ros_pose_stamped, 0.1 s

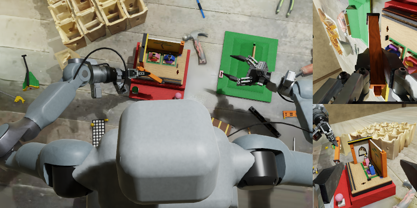R 369 -271 297, 43 88 -19, 89 -45 -9, 80. L 365 44 217, 12 -86 -49, 17 51 -85, 16. Camera 13 18 1544, 17 -1 -99, -3 -100 0
right_pose: {position: {x: 0.3686, y: -0.2706, z: 0.2966}, orientation: {x: -0.672, y: -0.376, z: -0.525, w: 0.362}}
right_gripper: {position: 0.0799}
left_pose: {position: {x: 0.3652, y: 0.0438, z: 0.2174}, orientation: {x: 0.044, y: 0.863, z: -0.495, w: 0.092}}
left_gripper: {position: 0.0160}

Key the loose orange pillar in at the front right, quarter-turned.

right_pose: {position: {x: 0.3687, y: -0.2707, z: 0.2967}, orientation: {x: -0.672, y: -0.377, z: -0.524, w: 0.362}}
right_gripper: {position: 0.0802}
left_pose: {position: {x: 0.3718, y: 0.0196, z: 0.2233}, orientation: {x: 0.171, y: 0.858, z: -0.472, w: 0.106}}
left_gripper: {position: 0.0000}
